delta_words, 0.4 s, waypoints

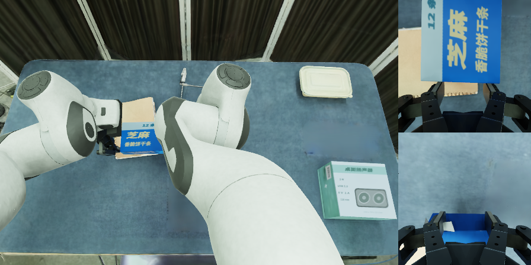R 9 735 269, -21 98 -2, 13 0 -99, 52. L -229 736 258, 20 98 2, 8 1 -100, 52. Camera 849, 2 93 36, 100 -2 0

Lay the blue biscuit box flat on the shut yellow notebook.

R left 59 down 12 away 48 ccw 2 L left 43 down 10 away 35 tipnear 1 ccw 1 tipright 1
